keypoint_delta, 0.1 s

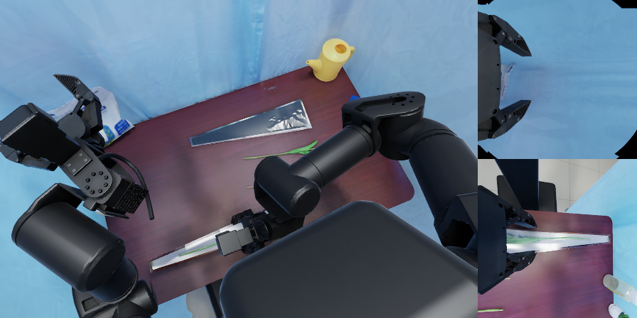R -2 769 -3, -36 93 -11, -33 -1 94, 62. L -355 366 220, -74 5 67, 67 0 74, 108. Camera 836, 0 96 28, 100 0 0

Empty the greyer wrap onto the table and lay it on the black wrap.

R525494517484496508495497488 L500500500500500500500500500
